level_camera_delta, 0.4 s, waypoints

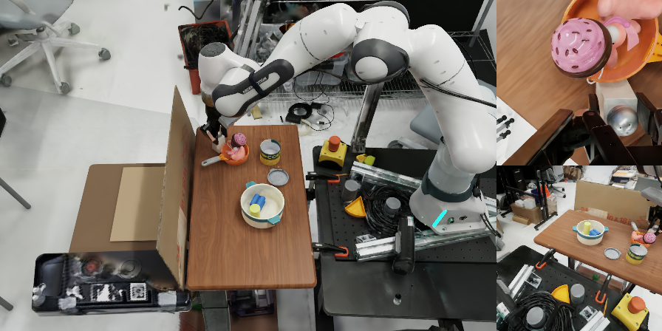R -93 1133 1065, 1 100 0, -65 1 -76, 39. Camera 1188, 0 77 64, 100 0 0

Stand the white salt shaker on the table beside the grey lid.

R498500500500499501461
